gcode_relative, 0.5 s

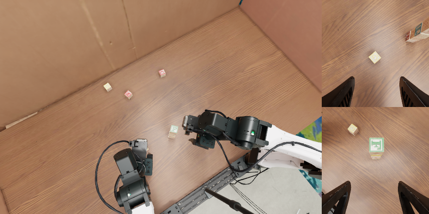R 238 -49 234, 36 33 -87, 69 -73 1, 64. L 277 170 180, 40 -28 -87, -57 -82 1, 57. Camera 199 127 958, 26 -16 -95, -53 -85 0

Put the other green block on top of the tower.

T1 G91 G1 X-0.1 Y0.0 Z0.7 A0.0 B0.0 C0.0 S64.1
T2 G91 G1 X0.2 Y0.0 Z0.3 A0.0 B0.0 C0.0 S55.7
